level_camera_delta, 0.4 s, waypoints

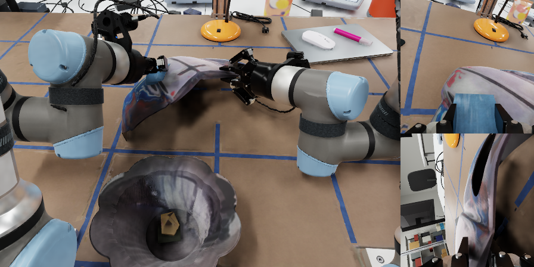R 60 394 572, -61 34 71, 13 93 -34, 22. L -114 385 580, 32 57 76, 94 -29 -17, 44. Camera 481, -1 73 68, 100 1 0

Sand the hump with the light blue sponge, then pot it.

R501503500499500500479 L513496509499500501460
